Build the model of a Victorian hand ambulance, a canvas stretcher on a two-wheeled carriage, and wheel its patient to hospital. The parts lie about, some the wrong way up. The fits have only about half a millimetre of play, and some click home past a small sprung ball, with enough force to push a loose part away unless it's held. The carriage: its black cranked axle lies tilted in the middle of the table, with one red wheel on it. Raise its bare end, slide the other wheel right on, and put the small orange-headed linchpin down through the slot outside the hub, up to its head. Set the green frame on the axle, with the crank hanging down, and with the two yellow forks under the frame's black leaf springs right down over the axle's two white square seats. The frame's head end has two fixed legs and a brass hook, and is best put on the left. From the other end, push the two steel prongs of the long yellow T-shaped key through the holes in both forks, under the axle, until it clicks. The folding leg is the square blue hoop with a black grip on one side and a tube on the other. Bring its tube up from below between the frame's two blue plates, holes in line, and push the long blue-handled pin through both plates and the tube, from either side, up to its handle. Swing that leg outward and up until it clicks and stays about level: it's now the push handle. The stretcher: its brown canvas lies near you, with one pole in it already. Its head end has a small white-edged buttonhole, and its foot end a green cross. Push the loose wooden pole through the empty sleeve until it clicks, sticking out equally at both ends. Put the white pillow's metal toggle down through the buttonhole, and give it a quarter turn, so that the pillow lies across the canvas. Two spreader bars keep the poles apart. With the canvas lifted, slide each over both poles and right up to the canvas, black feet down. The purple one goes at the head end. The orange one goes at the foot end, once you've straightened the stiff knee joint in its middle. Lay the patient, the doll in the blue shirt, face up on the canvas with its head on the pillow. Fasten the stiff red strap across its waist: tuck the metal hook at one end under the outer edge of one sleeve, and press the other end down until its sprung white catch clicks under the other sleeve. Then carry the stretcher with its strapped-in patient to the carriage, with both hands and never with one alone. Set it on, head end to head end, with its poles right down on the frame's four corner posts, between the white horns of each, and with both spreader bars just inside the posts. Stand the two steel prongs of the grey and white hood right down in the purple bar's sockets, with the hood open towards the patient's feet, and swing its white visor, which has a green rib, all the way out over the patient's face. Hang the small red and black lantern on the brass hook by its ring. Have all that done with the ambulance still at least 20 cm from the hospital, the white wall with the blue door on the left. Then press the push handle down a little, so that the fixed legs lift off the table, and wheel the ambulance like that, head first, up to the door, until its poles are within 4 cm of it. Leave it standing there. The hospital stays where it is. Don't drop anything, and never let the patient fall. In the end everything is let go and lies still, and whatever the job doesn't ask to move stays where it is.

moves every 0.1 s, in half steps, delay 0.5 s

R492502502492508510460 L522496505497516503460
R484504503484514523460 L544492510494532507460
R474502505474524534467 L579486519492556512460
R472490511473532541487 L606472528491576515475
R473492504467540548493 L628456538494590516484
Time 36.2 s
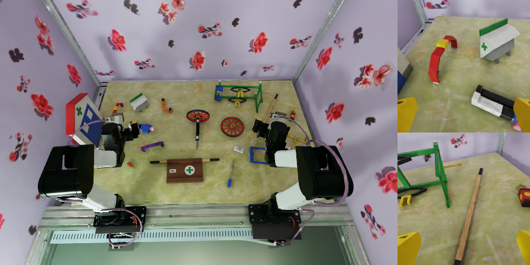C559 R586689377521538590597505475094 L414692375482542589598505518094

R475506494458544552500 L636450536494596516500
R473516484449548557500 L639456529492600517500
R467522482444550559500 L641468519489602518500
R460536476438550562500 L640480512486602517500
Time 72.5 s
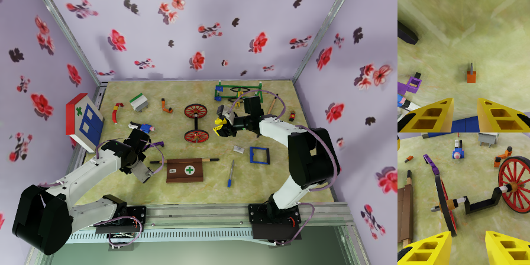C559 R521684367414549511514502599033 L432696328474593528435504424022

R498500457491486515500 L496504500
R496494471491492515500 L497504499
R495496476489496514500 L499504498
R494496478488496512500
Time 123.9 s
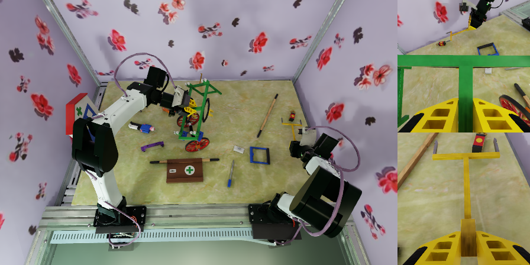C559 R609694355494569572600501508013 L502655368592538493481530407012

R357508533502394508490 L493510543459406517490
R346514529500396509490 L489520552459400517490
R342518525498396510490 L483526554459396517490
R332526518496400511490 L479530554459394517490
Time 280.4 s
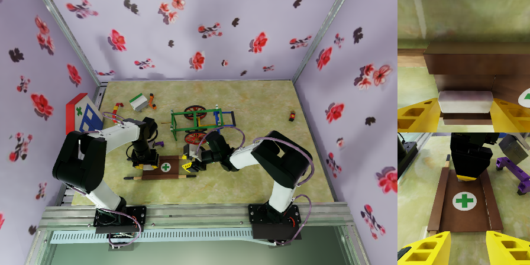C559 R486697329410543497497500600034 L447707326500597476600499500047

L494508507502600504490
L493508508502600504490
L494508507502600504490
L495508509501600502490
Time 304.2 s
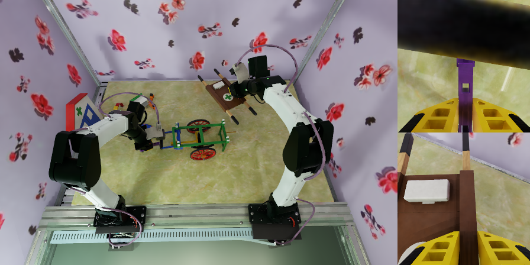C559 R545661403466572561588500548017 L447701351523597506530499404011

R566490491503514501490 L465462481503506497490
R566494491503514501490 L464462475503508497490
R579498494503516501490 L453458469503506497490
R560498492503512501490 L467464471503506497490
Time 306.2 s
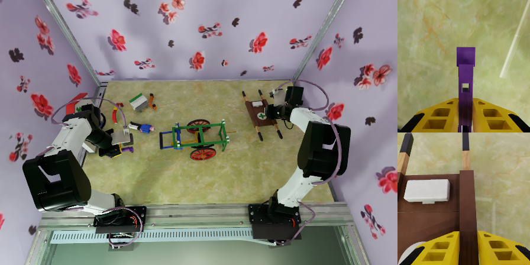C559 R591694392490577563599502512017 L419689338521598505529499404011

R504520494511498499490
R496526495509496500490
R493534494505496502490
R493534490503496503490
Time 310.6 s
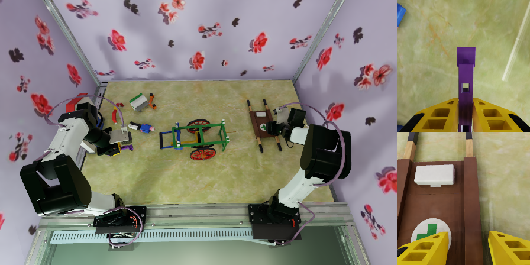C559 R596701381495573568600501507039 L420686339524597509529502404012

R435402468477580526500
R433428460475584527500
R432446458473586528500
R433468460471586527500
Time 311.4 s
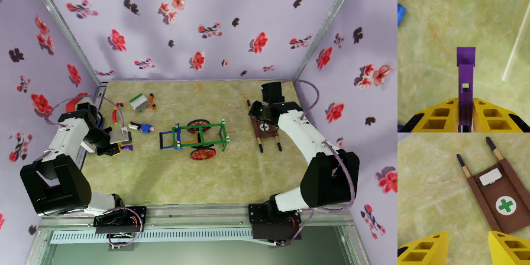C559 R564670376503584555589522460039 L420686339524597509529502404012

R427472461474582521500
R430484464473576517500
R432496467472568515500
R447516476472552511500
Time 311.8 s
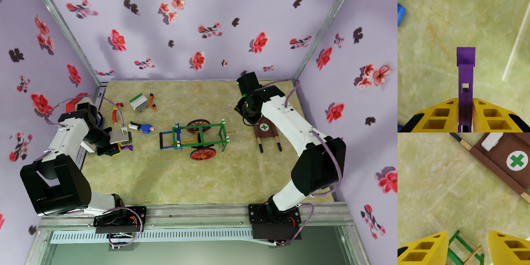C559 R549667372506592539567525430039 L420686339524597509529502404012

R458528484474538505500
R468536493476526500500
R468538502478516499500
R467538504479510497500
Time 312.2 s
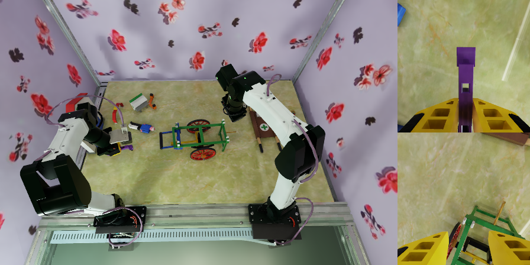C559 R535663370506596527538523411039 L420686339524597509529502404012

R467538504479508497500
R468538502480506496500
R469538499480506496500
R481526493483504497500
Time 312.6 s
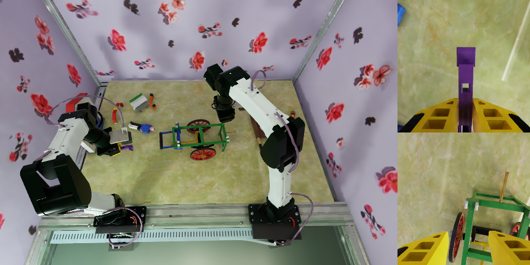C559 R528669371506599516525514404039 L420686339524597508529501404012

R492514488487504495500
R503502483491504495500
R506498484493504494500
R505498487494504496500
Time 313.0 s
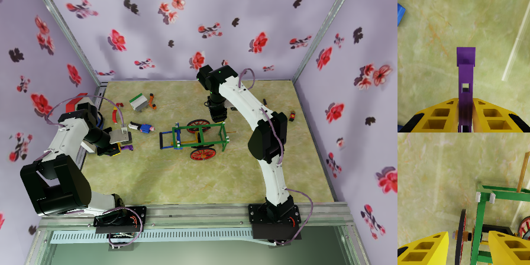C559 R521676374506599508524507403039 L420686339524597508529501404012

R503498488494504496500
R502500490496504495500
R504504489496504495500
R507506486493502494500
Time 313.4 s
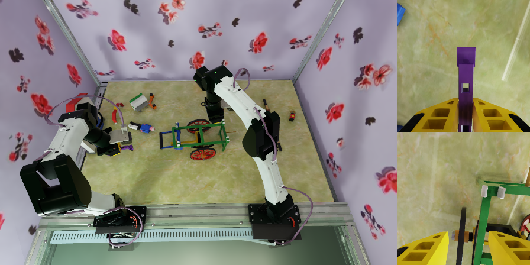C559 R520677374506600506524504403039 L420686339524597508529501404012

R509504487493500494500
R510504489493500494500
R510502489496500495500
R510498489496500495500
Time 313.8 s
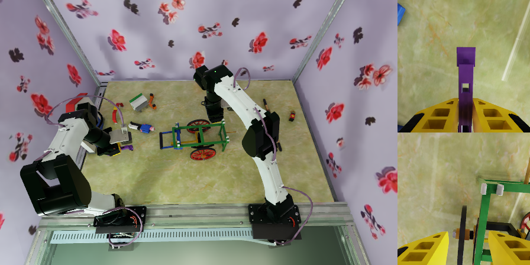C559 R519677374505600506523504403039 L420686339524597508529501404012

R510498489
R510496489
R512510483496502491512
R513522481496504486512
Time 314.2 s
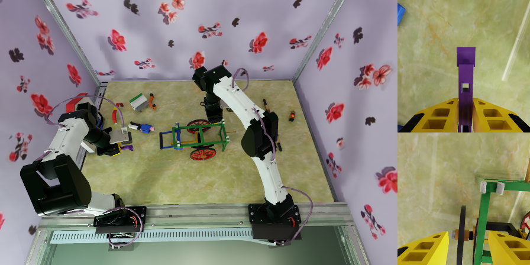C559 R519678374506600505522503403039 L420686339524597508529501404012

R514534478496504482507
R510528484501504484500
R506518495508504488500
R505512506511504491500
R500506515515502493500
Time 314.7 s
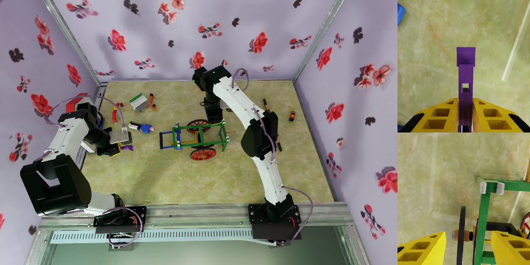C559 R520680373508600503521501402050 L420686339524597508529501404012

R497504521515502495500
R494508520515502495500
R494514520515500493500
R494518520514500491500
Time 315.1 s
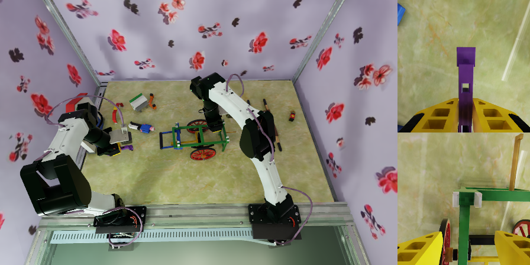C559 R522685368518598497520493402051 L420686339524597508529501404012

R494518520511500495500
R494518520510500498500
R496518520508500498500
R494518520509500500500
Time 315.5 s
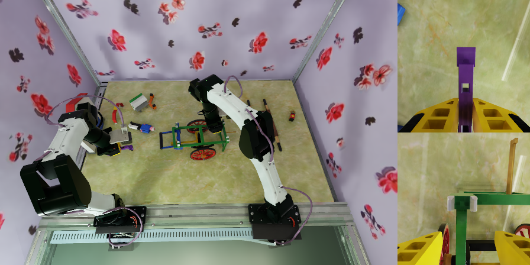C559 R522685368522597500519495402051 L420686339524597508529501404012

R494518520509500500500
R494518520509500500500
R490514522510500502500
R489510523511500504500
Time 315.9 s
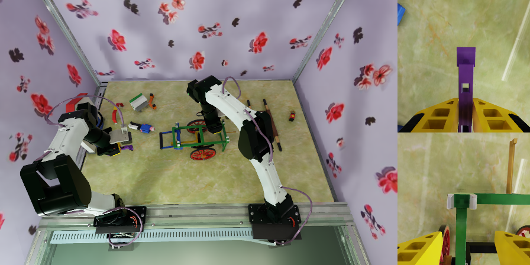C559 R522685368524597501519496402051 L420686339524597508529501404012

R486508522510500507500
R484506523510500507500
R485504520510500507500
R487502515507500506500
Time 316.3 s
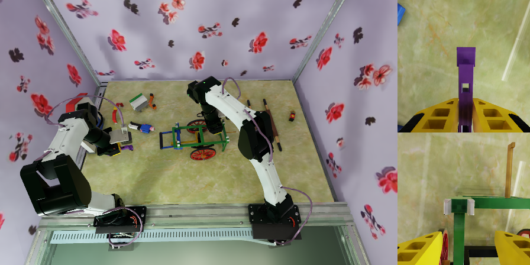C559 R523687368527596500519495402051 L420686339524597508529501404012

R492500510504500505500
R495498504
hold
hold
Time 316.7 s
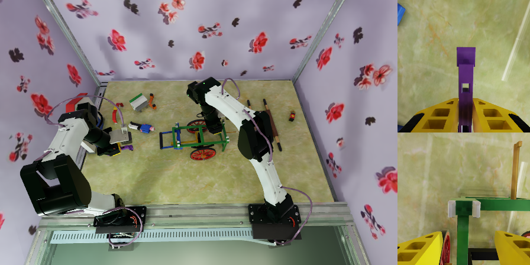C559 R522688370526597503519498402051 L420686339524597508529501404012

hold
R500498500500500500460
R500498500500500500460
R499498498500500500467
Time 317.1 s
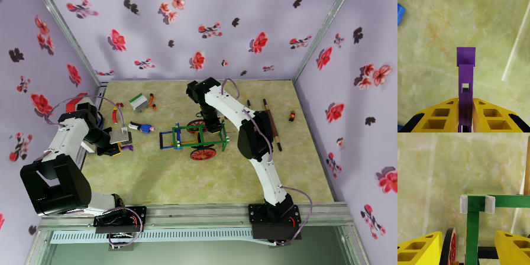C559 R521688371525597504519500402051 L420686339524597508529501404012

R500498500500500500488
R500498500500500500491
R500498500500500500491
R500498500500500500491
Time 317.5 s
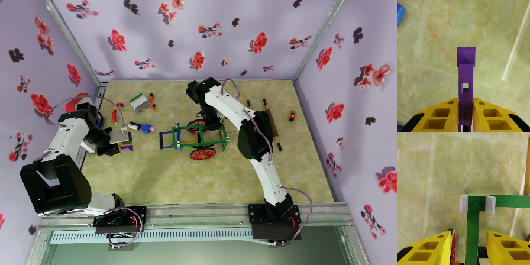C559 R521688370525597504519499402012 L420686339524597508529501404012

hold
hold
hold
hold
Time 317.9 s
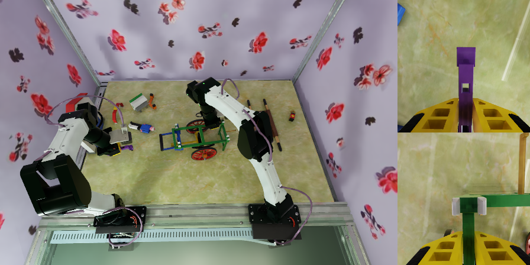C559 R521688371524597505519500402010 L420686339524597508529501404012

R497496508499486498491
R495496518500470496491
R491494524502456495491
R492494530503450492491
R490494531503446492491
R488494532503442492490
R486494531504442494490
R484494532504440494490
R481496531503438497490
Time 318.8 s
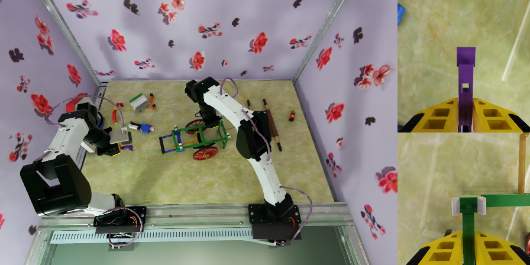C559 R520688373525597508533500405010 L420686339524597508529501404012

R480496529503438497490
R478496528503438497490
R477496526503438497490
R476496524504438498490
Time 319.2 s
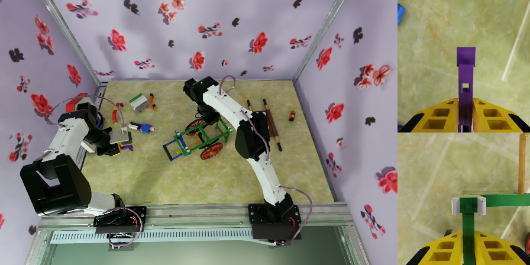C559 R518687378523596516557500418010 L420686339524597508529501404012

R473496523504438498490
R471498518502438499490
R469498514502440499490
R467500511500438500490
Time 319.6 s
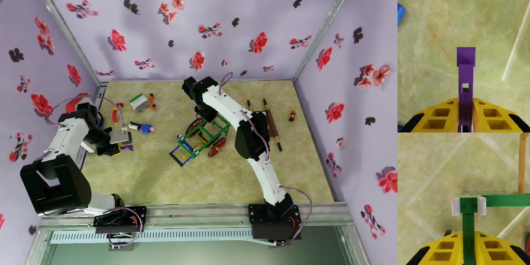C559 R515687381519596522577499436010 L420686339524597508529501404012

R464500508500438500490
R463500506500438500490
R463498506500438500490
R464498503503438501490
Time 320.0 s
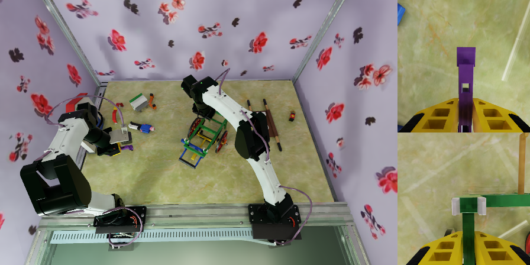C559 R512687385514595527589499455010 L420686339524597508529501404012

R463498502503438501490
R462498500503438501490
R464498499503438501490
R463496497504438500490
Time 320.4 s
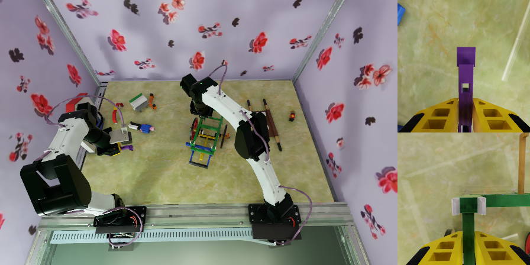C559 R507687386506596529599499483010 L420686339524597508529501404012

R463496497504438500490
R465496496504438500490
R465496496505438502490
R465496496505438502490
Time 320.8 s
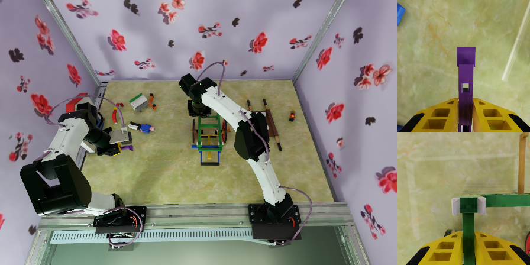C559 R502687385498596528600500509010 L420686339524597508529501404012

R465494496506438504490
R464494494506438504490
R464494494509438505490
R464492494509438505490
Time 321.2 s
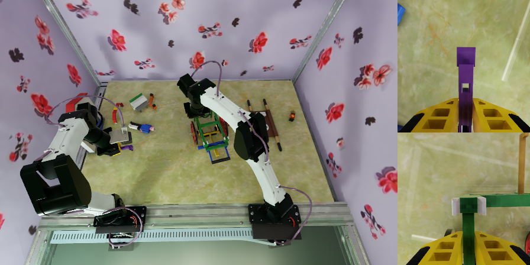C559 R498688384492596526595500532010 L420686339524597508529501404012

R464492493510438507490
R465492492508438507490
R467492491508438507490
R468492488508438507490
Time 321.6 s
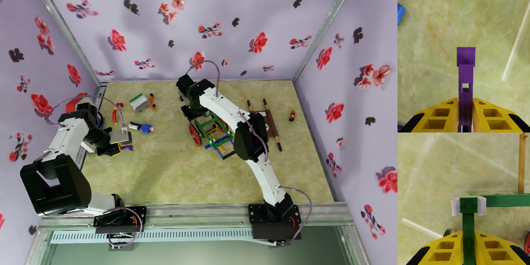C559 R495688381486597521583500556010 L420686339524597508529501404012

R469492486506438508490
R473494484506438508490
R475494483505438506490
R476494480505438506490
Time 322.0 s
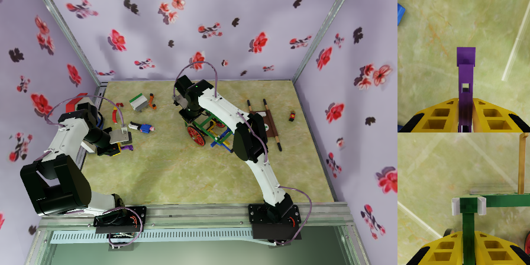C559 R491688378480597517565500576010 L420686339524597508529501404012

R476494480505440506490
R479494488503452507490
R481494491503458507490
R482494490503460507490
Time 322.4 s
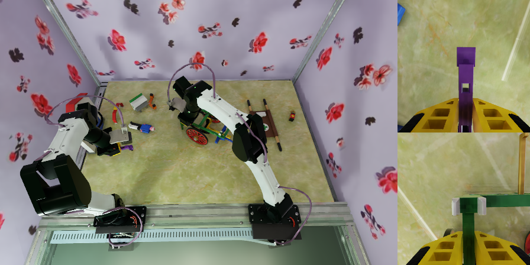C559 R488688374476596511543500590010 L420686339524597508529501404012

R483494486503458507490
R483496486503456505491
R483498488503458503491
R482498490502464504491
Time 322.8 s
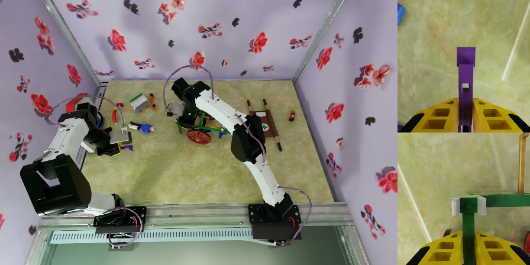C559 R487688371476597505523500597010 L420686339524597508529501404012

R485498491502474504491
R486498493502482504491
R489498494502486504491
R489498494502488504490
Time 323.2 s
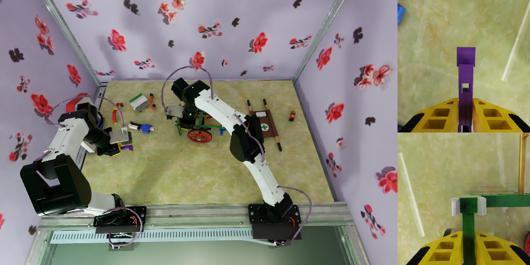C559 R487688370476597502508500600010 L420686339524597508529501404012

R489498494502488504491
R489498496502490504491
R490498498502494504491
R491498500
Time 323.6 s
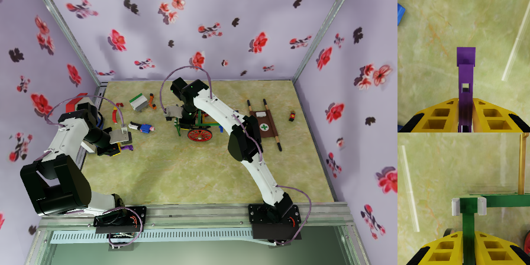C559 R486688370476597500502500600010 L420686339524597508529501404012

R494498501
R495498503
R496498502
hold
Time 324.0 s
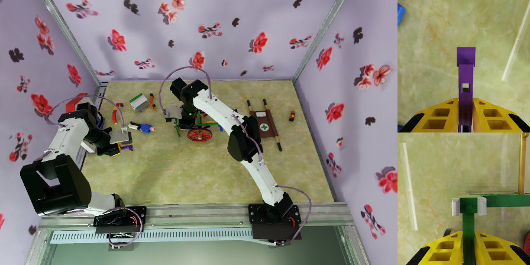C559 R485688369475597500497500600010 L420686339524597508529501404012

hold
hold
hold
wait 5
R501500502500502500528
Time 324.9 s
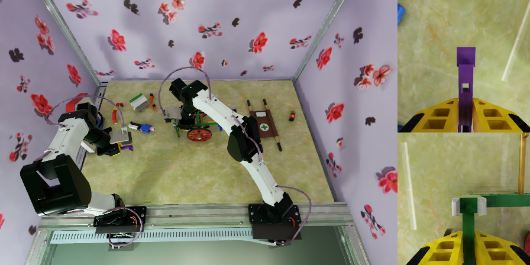C559 R485688368475597499496500600010 L420686339524597508529501404012

R501500502500502500528
R501500502500502500521
hold
R505500497
R505500497
R505500497
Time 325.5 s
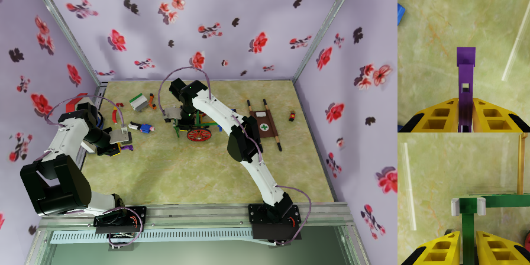C559 R484688369474597500496499600036 L420686339524597508529501404012

R505500497
R504500498
R504500498
R502472495497500512500
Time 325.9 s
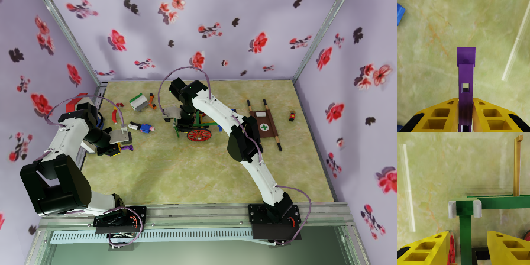C559 R484688369474597500496499600036 L420686339524597508529501404012

R500444496497500528500
R498416481498498538500
R492380484505500553500
R492372473511500552500
R492384455510498546500
R494404443509498538500
R497420440508498532500
R498420444508498527500
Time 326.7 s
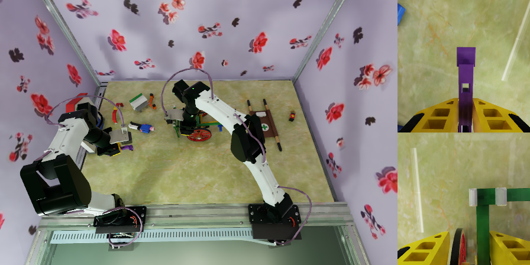C559 R487685365467594494497505600036 L420686339524597508529501404012

R496412444508498527500
R490380463509498524500
R489358481507498519500
R490350492506498513500
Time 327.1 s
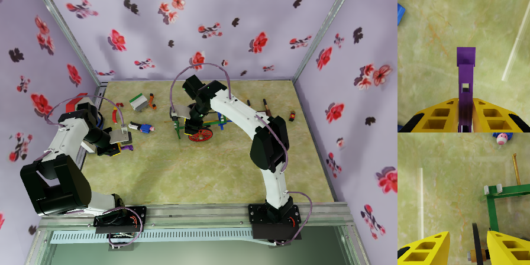C559 R491672354453588495498504600036 L420686339524597508529501404012

R495360489502498508500
R520404486493506499500
R540436486486514493500
R576464498485532496500
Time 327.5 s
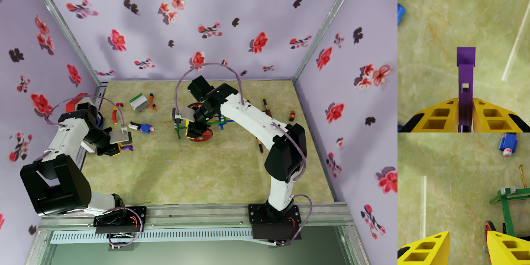C559 R491660350446584498498501600036 L420686339524597508529501404012

R603476512491548500500
R627494527496562502500
R629482542510568508500
R629482555524574513500
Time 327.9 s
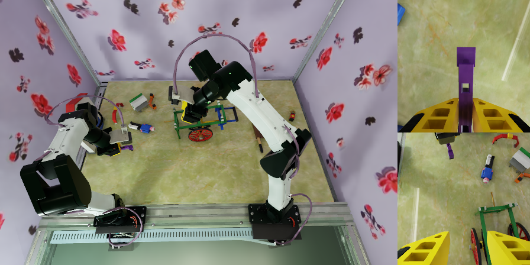C559 R490637351440580504500494600036 L420686339524597508529501404012

R631494565526578514500
R637510573528582513500
R638516580528584513500
R637522582529582511500
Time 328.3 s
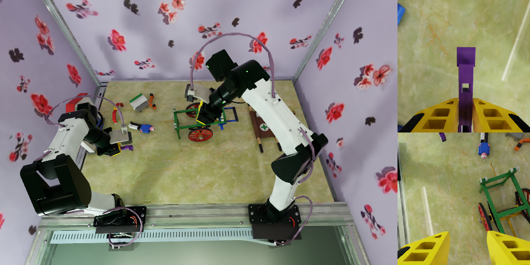C559 R509639351446584510526505596036 L420686339524597508529501404012

R637524582531582510500
R636530580532580507500
R637534578532578507500
R632542576534574506500
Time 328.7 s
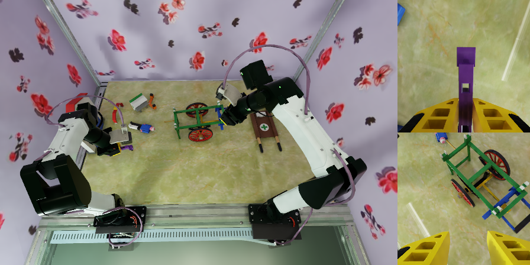C559 R536648357456582536566503575036 L420686339524597508529501404012

R627548576533572505500
R604566569532558503500
R584578567533548500500
R554596559532530498500
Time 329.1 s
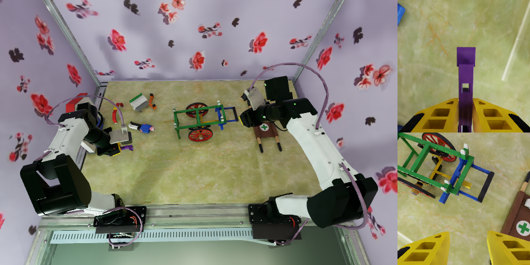C559 R555659363471581551588502547036 L420686339524597508529501404012

R532608556530518497500
R520586553529510496500
R517556556533508496500
R516504559535506495500
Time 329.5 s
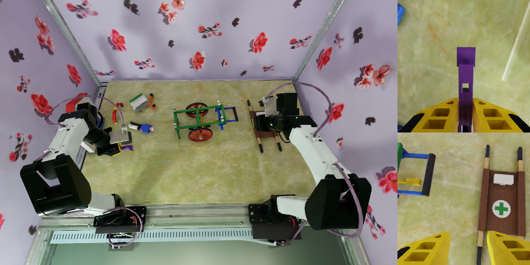C559 R571677366487579560598503517036 L420686339524597508529501404012

R514476555532506494500
R515462548529506496500
R516468539522506494500
R514474531517506494500
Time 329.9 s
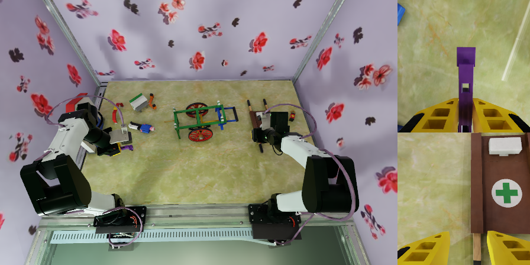C559 R573701366490580559599504512036 L420686339524597508529501404012

R514478526515506495500
R513482523512506497500
R509486516510504498500
R505492511
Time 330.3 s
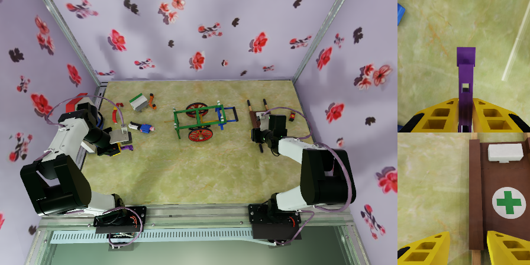C559 R574700370490575565599503512036 L420686339524597508529501404012

R503496505
hold
hold
hold
